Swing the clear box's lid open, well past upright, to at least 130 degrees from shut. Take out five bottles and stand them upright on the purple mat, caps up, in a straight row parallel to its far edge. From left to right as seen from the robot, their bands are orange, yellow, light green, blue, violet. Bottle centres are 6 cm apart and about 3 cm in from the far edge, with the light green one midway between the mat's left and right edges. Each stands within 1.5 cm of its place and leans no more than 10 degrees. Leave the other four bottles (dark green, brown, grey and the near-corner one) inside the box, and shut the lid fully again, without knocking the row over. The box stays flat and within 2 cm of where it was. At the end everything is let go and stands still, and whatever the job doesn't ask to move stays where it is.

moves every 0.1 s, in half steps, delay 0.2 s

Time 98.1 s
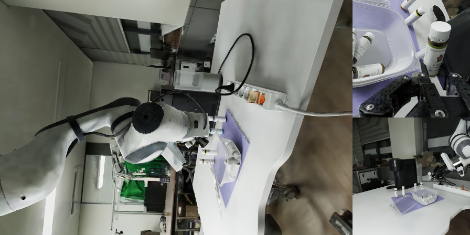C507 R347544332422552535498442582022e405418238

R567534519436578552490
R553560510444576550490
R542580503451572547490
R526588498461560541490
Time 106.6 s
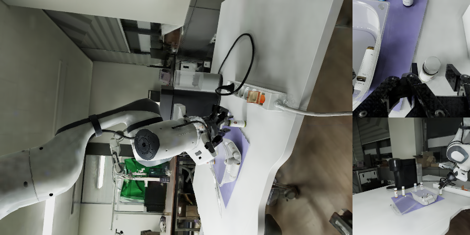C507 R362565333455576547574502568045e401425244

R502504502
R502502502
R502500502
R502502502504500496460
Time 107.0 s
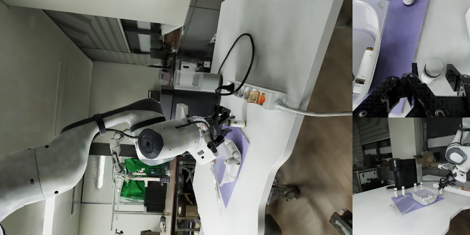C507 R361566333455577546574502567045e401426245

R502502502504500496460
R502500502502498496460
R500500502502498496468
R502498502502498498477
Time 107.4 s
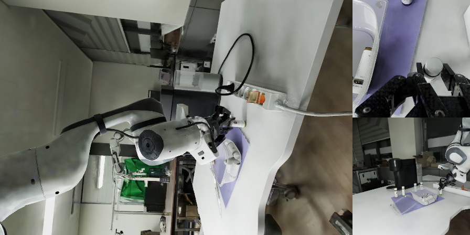C507 R361566334457577547574501567023e400426245

R502498500502500498478
R502498500500500500478
hold
hold
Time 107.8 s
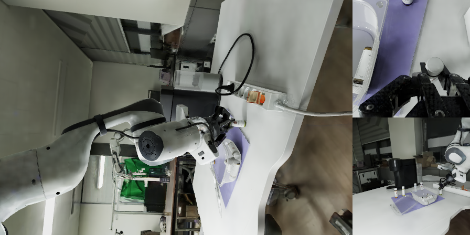C507 R361566334457577548574500567022e399426245

hold
hold
R500484494
R503468490
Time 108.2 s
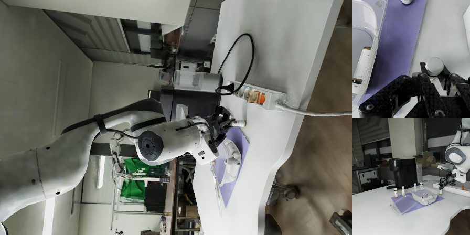C507 R362566334457577548574500567022e399426245

R501444486
R499422482498504502490
R471398482496510504490
R447384484496514506490
R404394494496516506490
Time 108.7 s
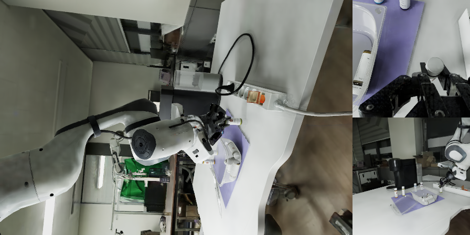C507 R362559335458577549575499566022e398422242

R376412502496516506490
R355440512496516504490
R344462524496516504490
R343480533496516504490
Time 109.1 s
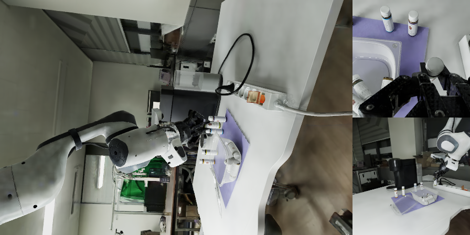C507 R346545336460577551579500562022e393418237

R347494544496516504490
R350512550496516504490
R352522554496516502490
R356544552498518502490
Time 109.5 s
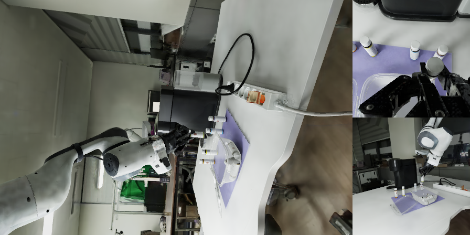C507 R322539339462576552581500558022e381424239

R360562553498518500490
R399586541500516500490
R436602534500514498490
R476598522502512500490
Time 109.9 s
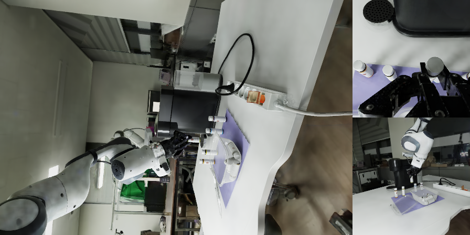C507 R300543343465577554584500554022e369436243

R499582514502508500490
R501558508502506502490
R496540500
R494522498500502506490
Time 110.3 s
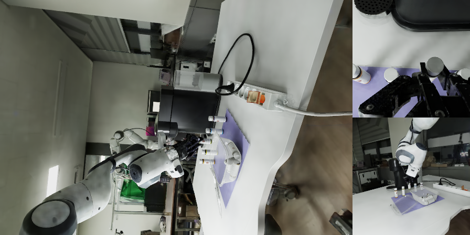C507 R299557344470577555586497551022e359446243

R494514498497502508490
R494510496497502508490
R496508496497502508490
R496508496497500508490
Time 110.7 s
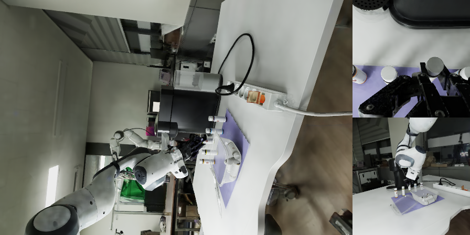C507 R299559345470577557586496551022e356448241

R492508493495500508490
R495508492496500506490
R496504494
R498502496
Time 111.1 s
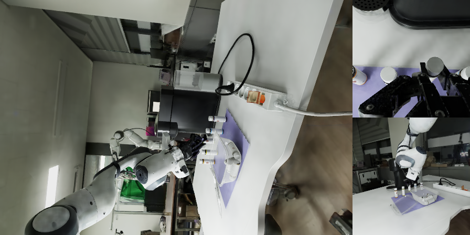C507 R299560345469577556586498550022e355448240

hold
hold
R500496500
R500496500
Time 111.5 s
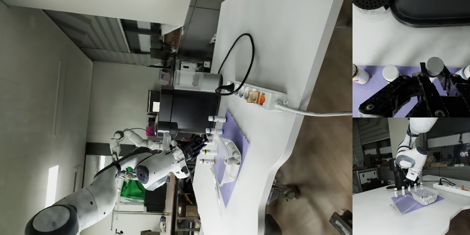C507 R298561344468577555587500550022e356448241

R500496500
R500496500
R500496500
hold
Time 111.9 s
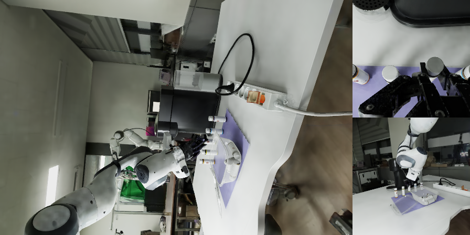C507 R298561344468577555586500550022e356448241

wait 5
R500506500
R500514500
R500520500
R500526502
R498526504
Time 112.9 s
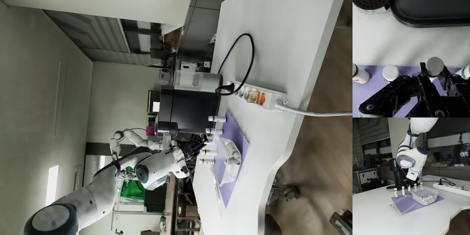C507 R299561344468577555586500551022e356448241

R496526506
R494522506
R494518506
R493514508502504502524
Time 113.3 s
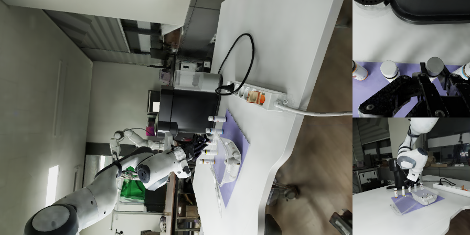C507 R299563343468577554586499552022e356448241

R493512508502504502524
R493510508502504502524
R494508506502502500515
R494506506502502500506
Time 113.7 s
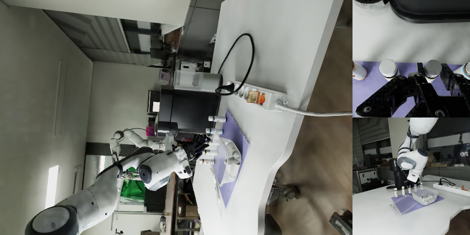C507 R299564343468577555586500551040e354449240

R498504506
R500502506
R502500504
hold
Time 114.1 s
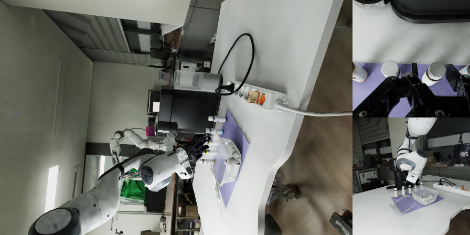C507 R298565344468577556586499550046e353450239

hold
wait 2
R507482488
R513466479
R518434465
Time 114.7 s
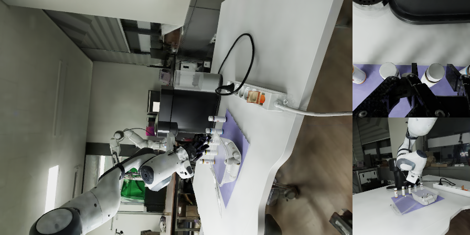C507 R298565344468576556587499550046e353449239

R523406451
R519398449498482502500
R521402449500468502500
R524416441504446504511
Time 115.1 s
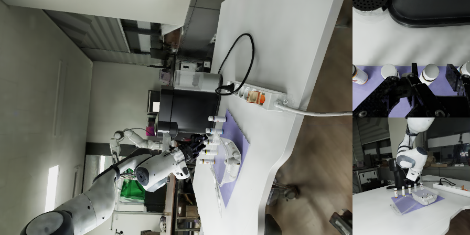C507 R299557343468576557587500549046e355443237

R527428434508430507511
R531446404518416505509
R532456376526408506500
R535472344538406505500
